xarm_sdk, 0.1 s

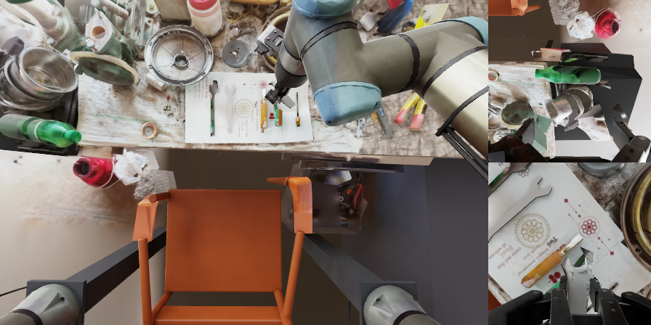R 603 -163 85, 0 0 -100, 74 -67 0, 28. L 371 538 410, 46 1 -89, 1 100 2, 87. Camera 374 -61 625, 8 0 -100, 0 -100 0
right.set_servo_cartesian([602.9, -162.7, 84.8, -180.0, -0.1, 47.9])
right.set_gripper_position(273)
left.set_servo_cartesian([370.9, 538.2, 409.7, 178.8, 27.1, 178.8])
left.set_gripper_position(848)

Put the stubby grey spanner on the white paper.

right.set_servo_cartesian([594.5, -108.1, 81.7, -180.0, 0.0, 18.6])
right.set_gripper_position(0)
left.set_gripper_position(849)
